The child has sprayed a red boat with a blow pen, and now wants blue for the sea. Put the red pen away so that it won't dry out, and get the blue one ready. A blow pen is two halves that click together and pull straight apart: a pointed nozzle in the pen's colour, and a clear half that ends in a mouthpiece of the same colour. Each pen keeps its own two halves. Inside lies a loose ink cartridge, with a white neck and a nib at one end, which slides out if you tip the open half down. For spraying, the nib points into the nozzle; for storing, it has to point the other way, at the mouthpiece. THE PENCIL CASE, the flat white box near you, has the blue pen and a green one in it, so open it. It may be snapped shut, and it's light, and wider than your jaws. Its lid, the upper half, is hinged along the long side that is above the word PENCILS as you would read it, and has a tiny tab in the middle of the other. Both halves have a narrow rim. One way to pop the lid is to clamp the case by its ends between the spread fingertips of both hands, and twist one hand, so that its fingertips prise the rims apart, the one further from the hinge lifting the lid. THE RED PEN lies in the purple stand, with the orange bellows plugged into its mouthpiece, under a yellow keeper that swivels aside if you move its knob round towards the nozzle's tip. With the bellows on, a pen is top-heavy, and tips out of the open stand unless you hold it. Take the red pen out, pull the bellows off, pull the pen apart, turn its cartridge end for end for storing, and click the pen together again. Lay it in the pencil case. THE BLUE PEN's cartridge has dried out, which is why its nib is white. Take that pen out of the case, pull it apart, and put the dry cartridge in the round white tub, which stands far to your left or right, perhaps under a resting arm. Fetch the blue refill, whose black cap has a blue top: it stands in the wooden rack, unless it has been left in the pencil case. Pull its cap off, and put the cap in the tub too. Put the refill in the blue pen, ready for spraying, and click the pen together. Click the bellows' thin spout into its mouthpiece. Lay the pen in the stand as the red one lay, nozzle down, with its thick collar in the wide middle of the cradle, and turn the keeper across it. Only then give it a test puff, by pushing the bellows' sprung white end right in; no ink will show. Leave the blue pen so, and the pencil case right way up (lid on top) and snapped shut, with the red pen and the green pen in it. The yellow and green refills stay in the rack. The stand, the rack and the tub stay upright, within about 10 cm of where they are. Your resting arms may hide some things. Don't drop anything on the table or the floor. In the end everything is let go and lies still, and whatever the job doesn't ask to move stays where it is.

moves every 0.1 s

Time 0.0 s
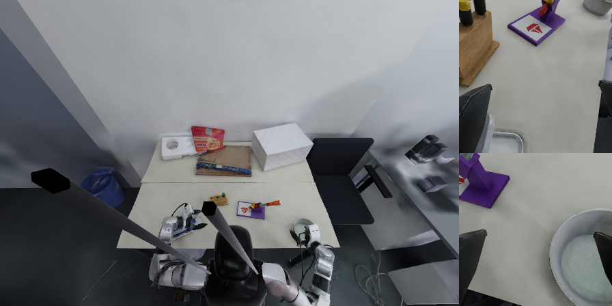C548 R587728322472552581596517522082e577707248 L469726335586541530543473414082e430712276

R486500502500497500460 L496500491502500504460
R471499504501493499460 L491499481504500508460
R455499506501489499460 L486497474507500514460
R447499506502487500460 L484493474510501516478
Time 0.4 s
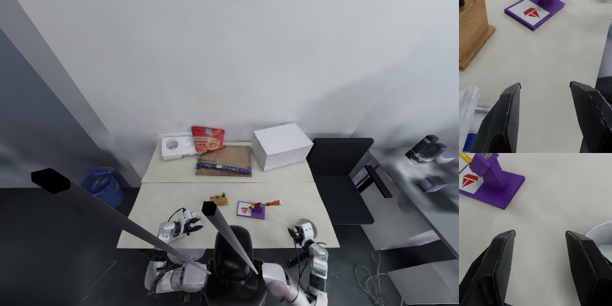C548 R578728324467552579594515530028e576709248 L465728327581549531546478414032e428710268

R440500507502485500472 L482495476511501519491
R435502507502484500488 L480497478512501520500
R429503508501483499500 L478500482513501522500
R425505507501482499500 L476503485513501522500
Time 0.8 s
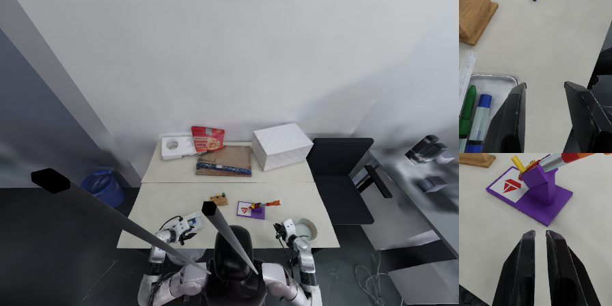C548 R559728327455550574588512545006e575712251 L459728320570561536548497412027e427707258

R421508506501481499500 L475507492513501523500
R419511504500480499500 L475510497512501523500
R417513503499479499500 L476514504511501523500
R418515503499480498500 L476517508510501523500
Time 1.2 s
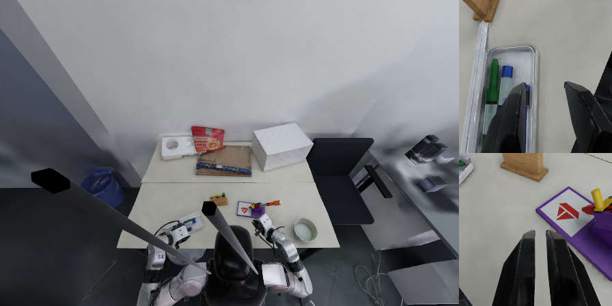C548 R527729332438548562574509567006e571719268 L449732319551573546543525413027e429706252

R419518502499480498500 L477520512509500521500
R420521502499480497500 L478522514507500519500
R423523502500480496500 L481521515506500516500
R425522503501481496500 L483519516505500514500
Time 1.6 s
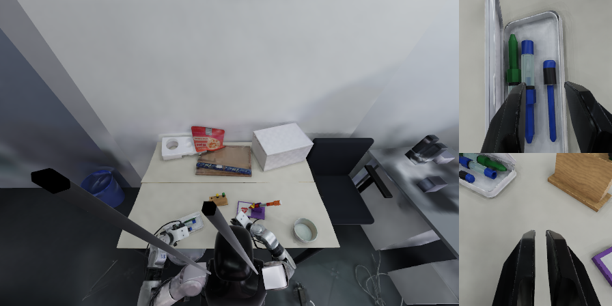C548 R500734335426548546556507582006e561724285 L442738324535577554536542417027e429707253

R429521503502482496500 L489513510503500509500
R432520503502482496500 L494507503501500504500
R438519503502483497500 L497503499
R442518503502485497500 L498501499
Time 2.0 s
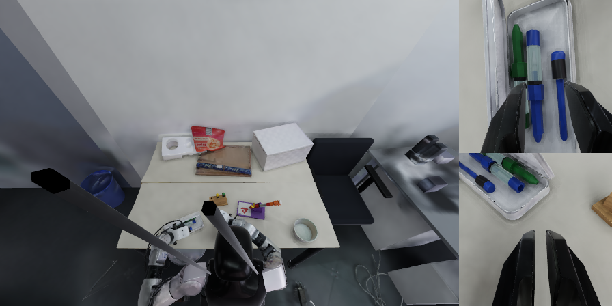C548 R479740337420550534542505591006e549723295 L441741326531577555533545417027e429707254

R450516503503487498500 L498501499
R455513503503488498500 L498501499
R473507502503492499500 L498501500
R487502500502495499500
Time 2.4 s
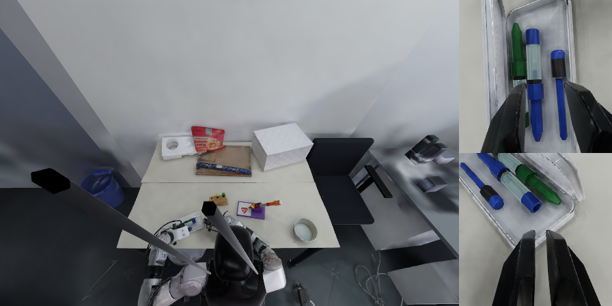C548 R464746339418551524530504595006e537720301 L440741326531578555534545417027e429707254

R494497498502497500500
R494495498503498500500
R494493498503498500500
R493493498503497501500
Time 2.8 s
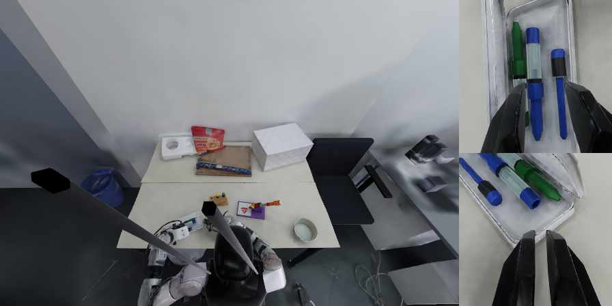C548 R464746339418552524530504595006e537720301 L440741326531578555534545417027e429707254

R494493498502498501500
R496496499
R498498499
R499499499
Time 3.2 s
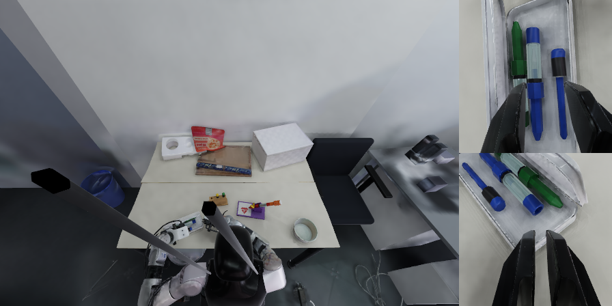C548 R463745339417551523528503596006e536720301 L440741326531578555534545417027e429707254

hold
hold
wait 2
R494509503500498500500
R489518505500497500500
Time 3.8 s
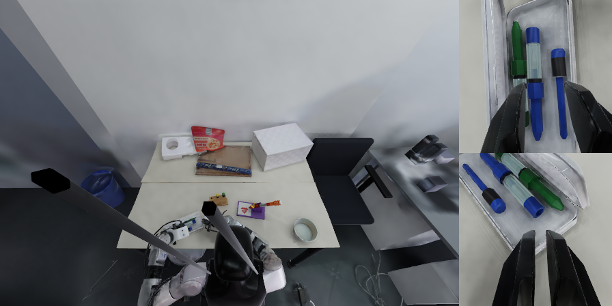C548 R462745339417551523528502596006e536719301 L440741326531578555534545417027e429707254

R492519505 L499500502500499500500
R498516504 L498499504
R500511502 L496499506499498500500
R499509501 L496499507
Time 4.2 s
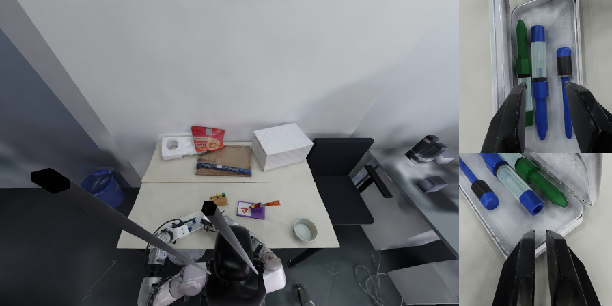C548 R460750340416550522526502596006e532719301 L439740328529578556534546418027e428707256

R500506500 L497499507
R501505499 L497500506499499500500
R502505499 L495494510496499498500
R502505499 L494489514492499496500
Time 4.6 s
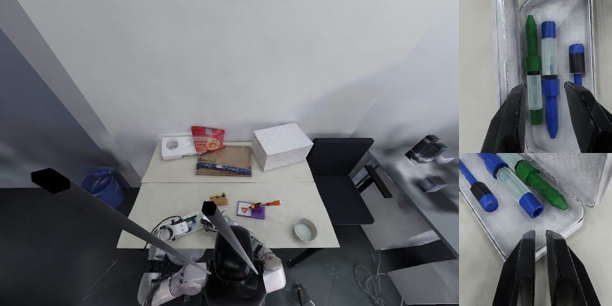C548 R459750340416549522526502597006e531719301 L437739331528579554534544417027e427706260

R502505499 L492488520489499494500
R502505499 L491492521487499492500
R502505499 L489499521485498492500
R502505499 L488504520484499492500
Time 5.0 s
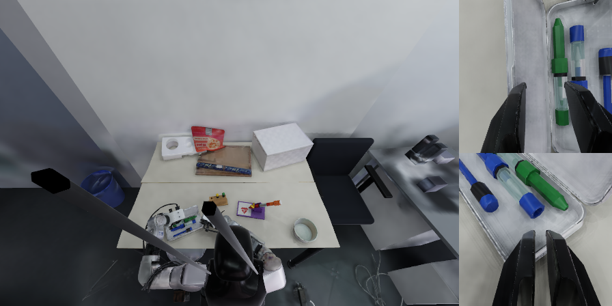C548 R459751340416549522526502597006e531719301 L434734341534583544537531413027e425702274

R502505500 L489511518485499493500
R502504499 L489515516486500494500
R509489498 L492514507490500497500
R515474497 L496511499493500499500
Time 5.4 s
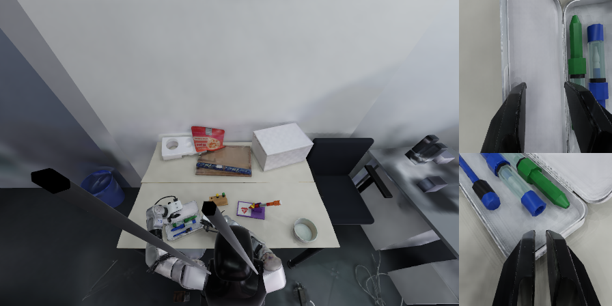C548 R461750340417552521526502597006e532718302 L432738346539586533540517410027e427701286

R509449496 L494507485496500501500
R498429497501499504500 L493505477498500502500e490490478
R496421499501499504500 L490504469500500503500e488485467
R499423500 L491500468502501502500
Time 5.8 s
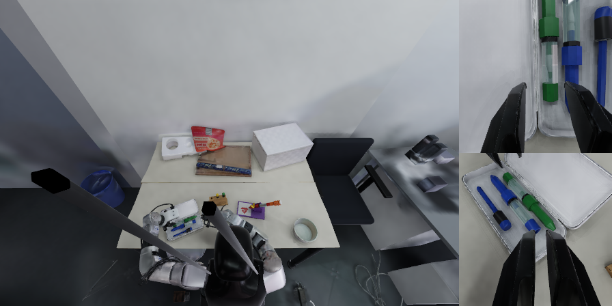C548 R463729340418553521525501597006e535714306 L426743334533591526541511409027e424698278

R517438507512508499500 L494500471503502501500
R532452512525515496500 L494495478505501501500
R549467512540521493500 L498491493506501500500
R559475512549526491500 L501490503505501500500
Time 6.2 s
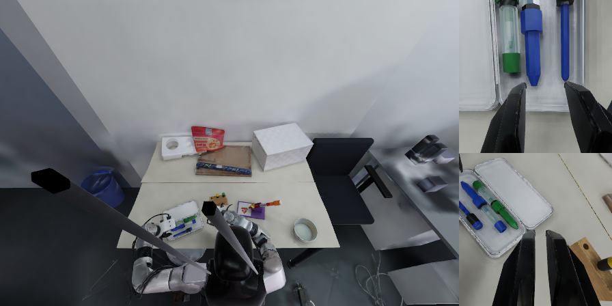C548 R475716343429548551541469586006e539713307 L423745325531591526540512409027e423695269

R564494503554528489500 L502491508505501499500
R562507493556527489500 L502494505
R553521484550523491500 L501494504
R542525478546518494500 L501496503
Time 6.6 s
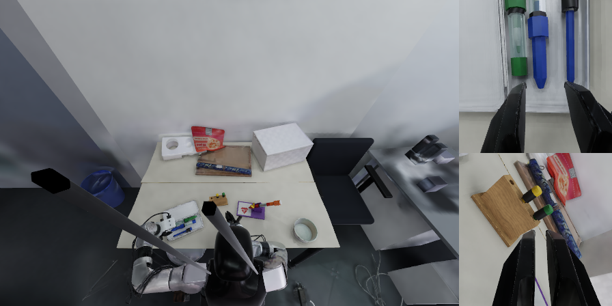C548 R499724341461515591552422536006e555721294 L423744326531591528539515409027e423695269

R519513483529509499500 L501497502
R505500491516502501500
R498491498506499503500
R499493499503499502500
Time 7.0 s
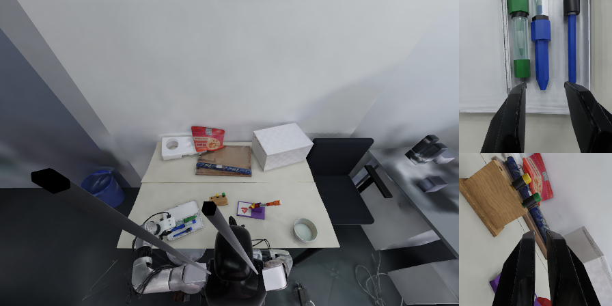C548 R502727338465500594551416519006e559723288 L424743326532590529539515409027e423694269

R500494500502500502500
R500494500502500502500
R500495500
R500497500
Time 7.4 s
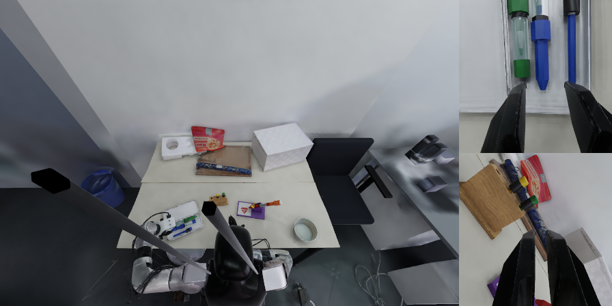C548 R502726338465498594552416518006e559723288 L424743326532590529539515409027e423694269

hold
hold
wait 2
L502504502497500499492
L504508503494500498492
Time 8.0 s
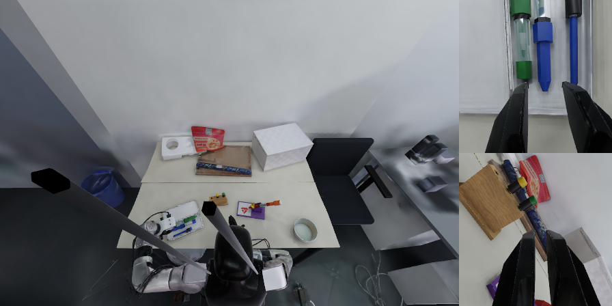C548 R502726338465498594552417517006e559723288 L424743328533590529539515409021e423695270

L506514503490500497500
L506519500487500497500
L505520499487500498500
L503519497487500499500
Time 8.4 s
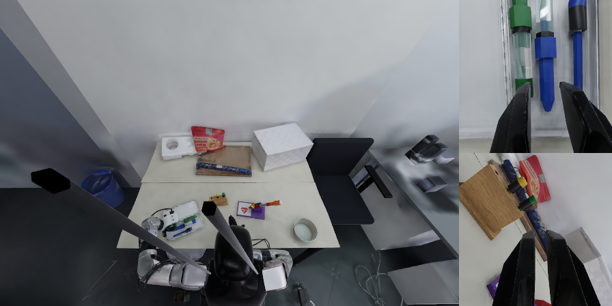C548 R502726338465498594552417517006e559723288 L427746330538590521540505408019e424698276

L503519497491500500500
L504519498495500501500
L505519499497500502500
L505517502
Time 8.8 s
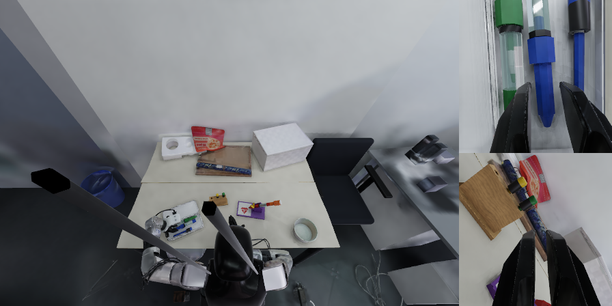C548 R502726338465498594552417517006e559723288 L429752330539591515540498408019e425701279

L503512502
L501506500
L500502500e499496502
hold
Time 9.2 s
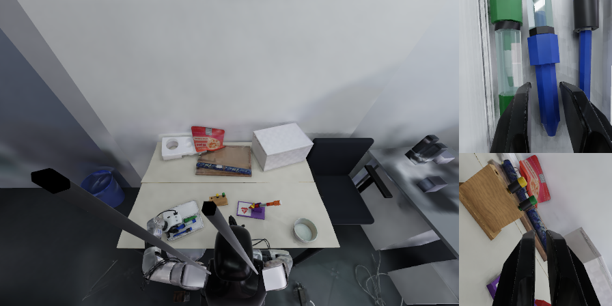C548 R502726338465498594552417517006e559723288 L429755330537592515541498409019e426702280

L502501500
L502500502
hold
hold
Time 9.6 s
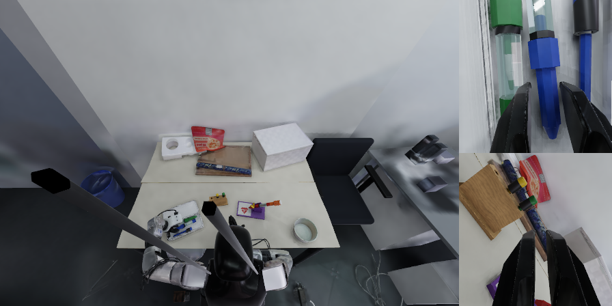C548 R502726338465498594552417517006e559723288 L430755330537592514540498408019e426702280

hold
hold
hold
hold
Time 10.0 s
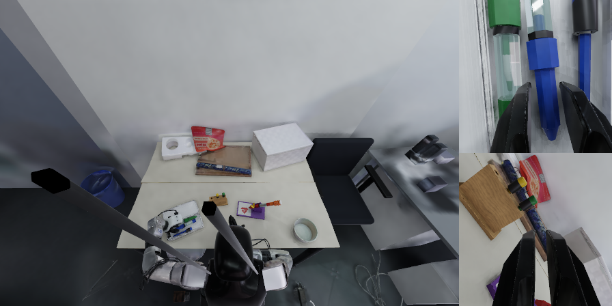C548 R502726338465498594552417517006e559723288 L430755330537592514540498408019e426702280

R500500500500500500531 L500500500500500500481
R500500500500500500531 L500500500500500500481
R500500500500500500518 L500500500500500500487
L500500499500500500487
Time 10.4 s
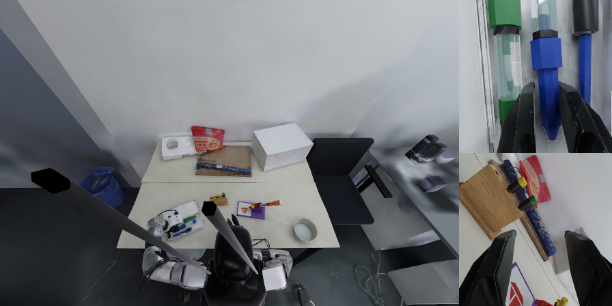C548 R502726338465498594552417517036e559723288 L430755330537592514540498408014e426701280

L500500500500500500488
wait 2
L500489499
L500477499
L502469500
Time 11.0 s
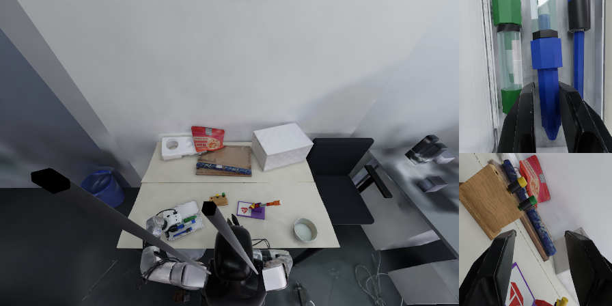C548 R502726338465498594552417517036e559723288 L429750329536592513540498408014e425699280

L503467502
L517469509498500502490
L530471515496500505490
L545471518493500509490
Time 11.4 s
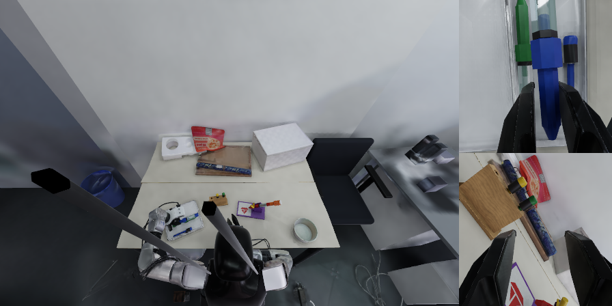C548 R502726338465498594552417517036e559723288 L437738335534593513539498408014e425693283

L549473516490499514490e512487539
L555474514489498517490e521485551
L557480509486497518490
L557485505486496519490
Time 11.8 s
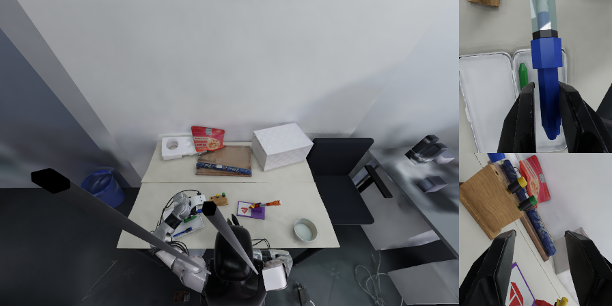C548 R502726338465498594552417517036e559723288 L456726341521598504537496407014e432688299

L555486504488495520490
L550492500488495519490
L547496496488494517490
L540498496490495515490
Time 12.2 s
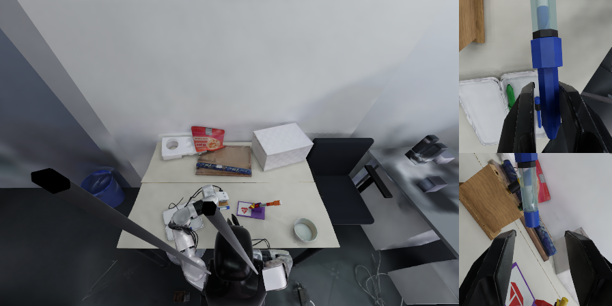C548 R502726338465498594552417517036e559723288 L480721341497600491537492408014e454675315

L535497498493495513490
L519497500497495508490
L506497502500496503490
L498497504502497501490
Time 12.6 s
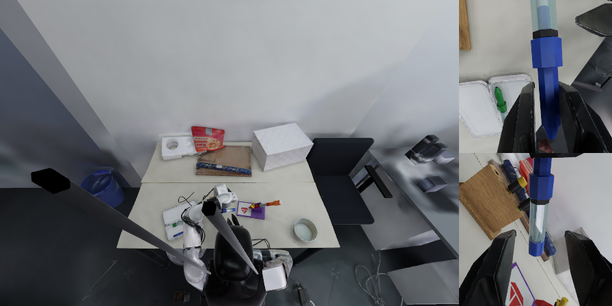C548 R502726338465498594552417517036e559723288 L487721340490598484541490409014e467672317

L500497504
L500497504
L501497503
L501497503
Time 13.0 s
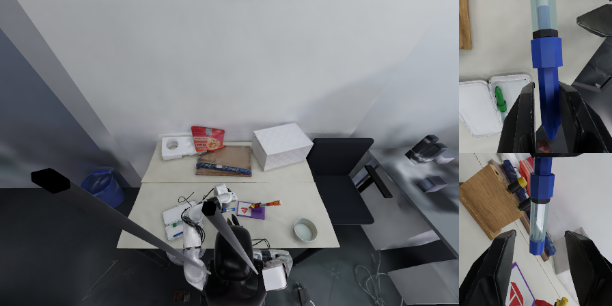C548 R502726338465498594552417517036e559723288 L487721340490598484542490410014e467672317

L500497503
L500498502
hold
hold
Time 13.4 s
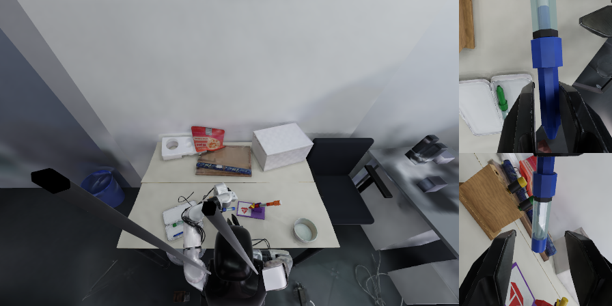C548 R502726338465498594552417517036e559723288 L487720341489598486542491410014e467671317

hold
hold
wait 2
R497499512501499502500
R495498524501497503500
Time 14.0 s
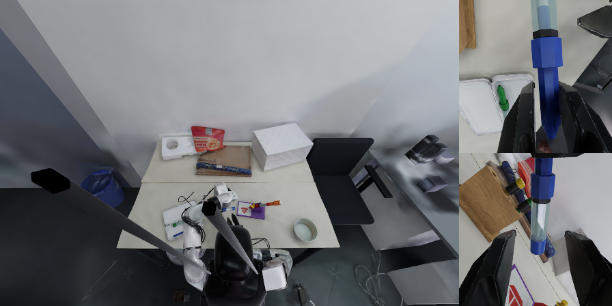C548 R501725340465496593553417517036e559723288 L487720341489598486542492410014e467671317

R493500527500497502500
R493501522
R495502518
R493500517
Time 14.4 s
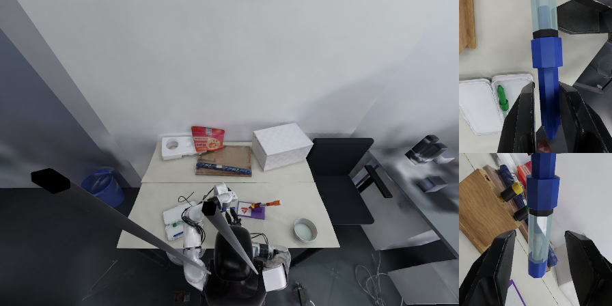C548 R499725347463495593554418518036e558722292 L487720341489598486542492410014e467671317

R496500512
R499500507
R500500503
R500500502
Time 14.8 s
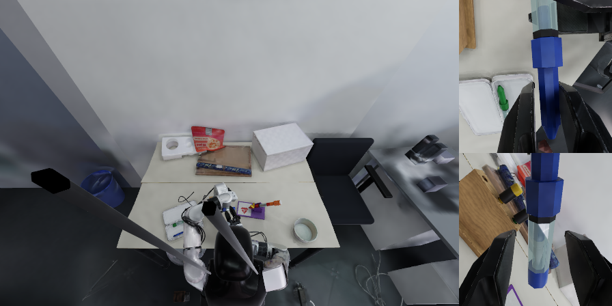C548 R499725349463496593554418518036e557722293 L487720341489598486542492410014e467671317

hold
hold
hold
hold
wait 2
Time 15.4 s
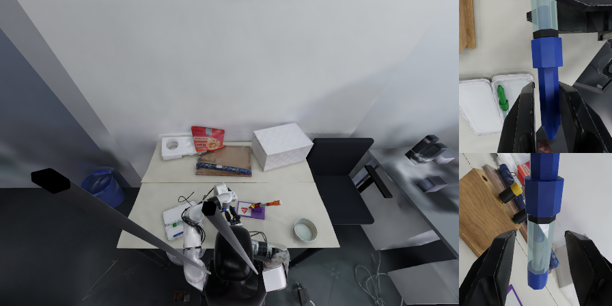C548 R499725349463496593554418518036e557721293 L487720341489598486542492410014e467671317

R499500500499501500465
R499500500499502500465
R499500500499502500479
R500500500499502500484
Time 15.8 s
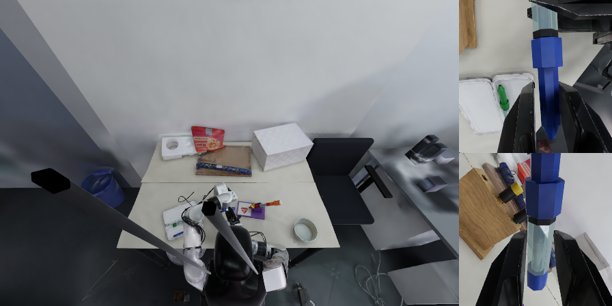C548 R498725350464497593554418518018e556722293 L487720341489598486542492410014e467671317

R503502501499501500484
R506504503499501500484 Le503492498
R507506503 Le503491498
R509509504 L500502498
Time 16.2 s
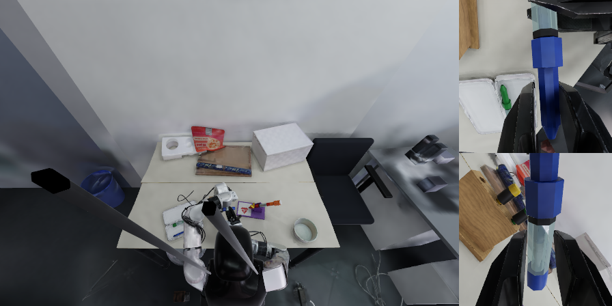C548 R499725350463496593556419518018e557722293 L487720341489599487541493409014e467669317

R514514505 L495499496
R519516508499502498490 L491495495
R520517508499502498490 L489492494
R513511506 L489491495e492483493
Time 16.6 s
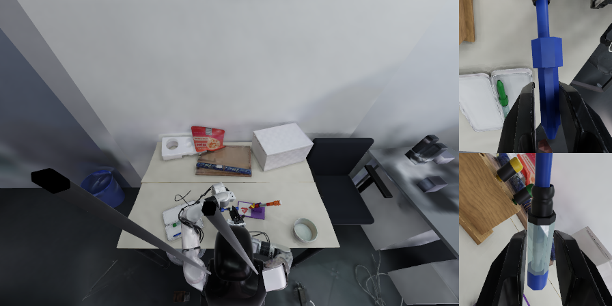C548 R504730352464497593554418519018e560721291 L484718340489598486542492410014e464668316

R511509505 L490492495e494483492
R510507504 L490495495
R520502491497503499490 L496520502503508490490
R532498479495505498490 L501541509508515479490
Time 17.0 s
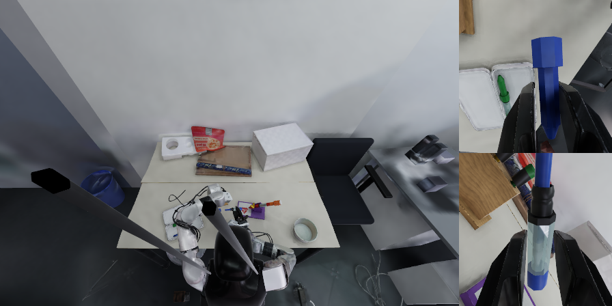C548 R511732351466500594554418519018e565719288 L480721339494599487539490408014e458668314

R543493468493506497490 L511559503512523467490
R547489465492506497490 L519564496517528460490
R554488462491508497490 L523557484518528460490
R557487461490508497490 L527547478519526461490
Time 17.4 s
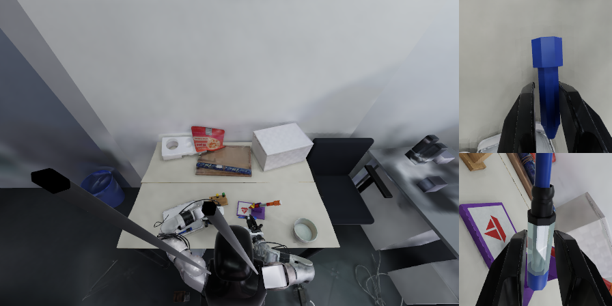C548 R530731338476514596550417525018e578709276 L479748334531595493509489401013e439687307

R562488462490509497490 L525523489515517474490
R564488465490509497490 L519508499509508485490
R566489469490510498490 L513502507506501493490
R568490473490510498490 L507508505503498496490
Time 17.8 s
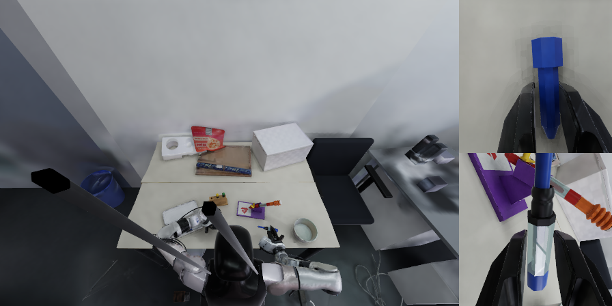C548 R555730323488532594544417534018e585681269 L484754331545589496495498400013e435693302

R572493479491512498490 L505509504502498497490
R576496482491514498490 L505508503501498497490
R582502483490515496490 L505504503501498497490
R585506481487515494490 L505501502501497497490
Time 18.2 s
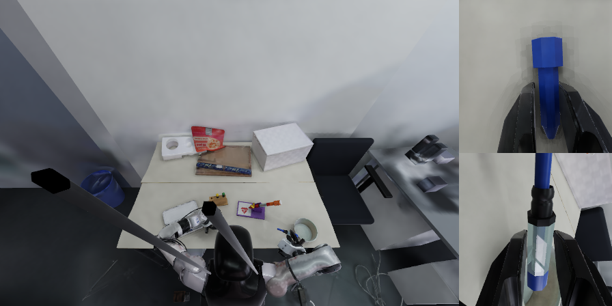C548 R579729318500542591547420537018e580665279 L484756332545589497494499400013e435695303

R582508484486513492490 L505501501500497497490
R579508486486512491490 L505501500500497497490
R574508491487511491490 L504501501500497497490
R571508492488510491490 L505501500500497497490
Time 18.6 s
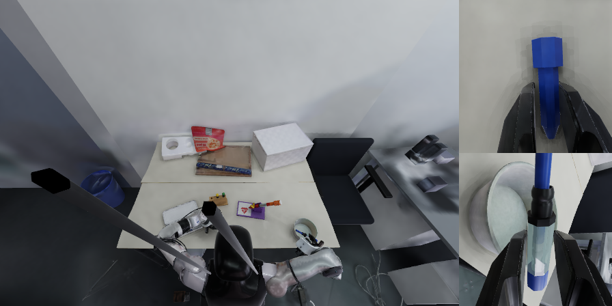C548 R602733315513555583548424543018e581668277 L484756332545589497494500400013e435695303

R564505496490509491490 L504501500500497497490
R557503499491508491490 L505501500500497497490
R540500499494505492490 L503501500500497498490
R525498497496503494490 L503501499499497498490
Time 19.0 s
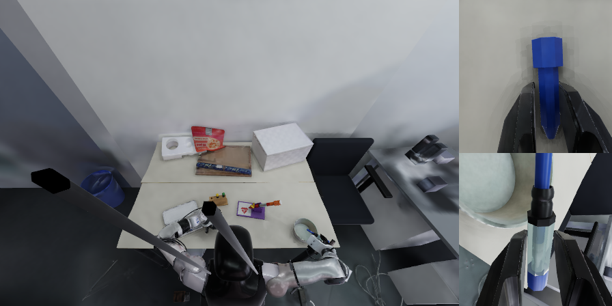C548 R616735315520561577548425546018e584672272 L484756332546589498494500400013e435695303

R515496496498502495490 L503501499499497498490
R512496496499502496490 L502502500499497499490
R511496496499502496490 L501501499
R511497496499502496490 L501501499
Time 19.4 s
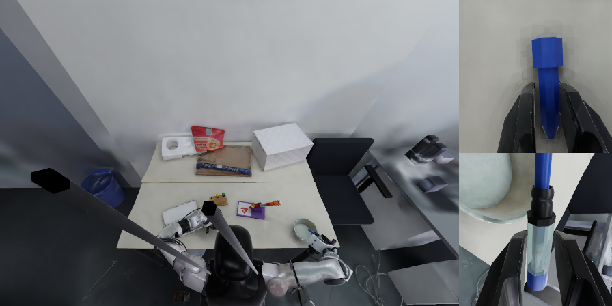C548 R617735315522561576547425546018e584672272 L485756333547589498496501400013e435695303

R509498495498501496490 L502501499
R506498497499501497490 L501501499
R504499498 L501501499
L501501499
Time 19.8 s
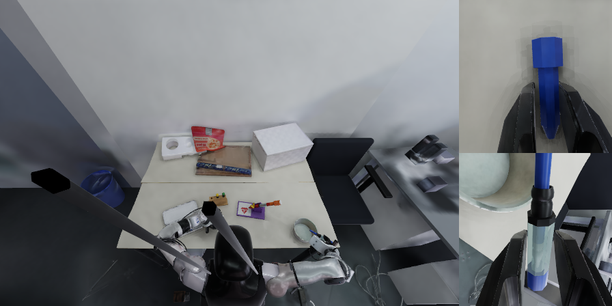C548 R619734314524561575546424547018e584672273 L485756333546589498496500400013e435695303

L501502499
L501501499
hold
R498501502495500491490 L501500499499499499514
R496503503490499481490 L501499499499499499514
R490507503484499472490 L501490499499499499511
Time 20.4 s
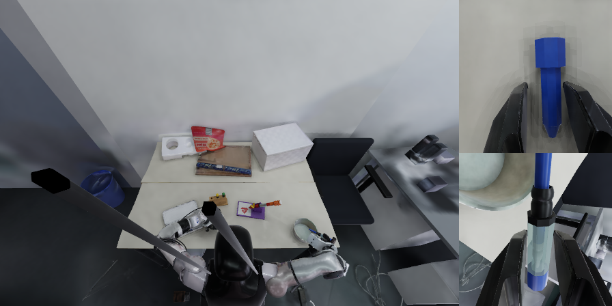C548 R619734316534562571534422552017e582668276 L484756333546589499497501400025e435694302

R489510502481500467490 L501481497
R490508502482500468490 L504474498
R491507502483499471490e505506496 L506470500
R491500506488499476490e511512488 L491467499499496504500
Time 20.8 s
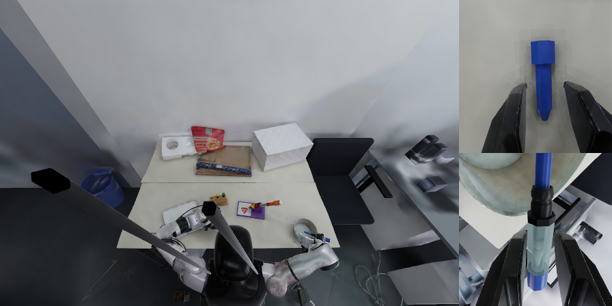C548 R617737316554561558509427568017e579666281 L484750332545589498497499400026e434691302

R491495509490498478490 L477465498498492510500
R490491511489497477490 L461466495496489517500
R488488516491497477490 L453470492494487521500
R485487520495497480490e492515525 L445482490493484524500
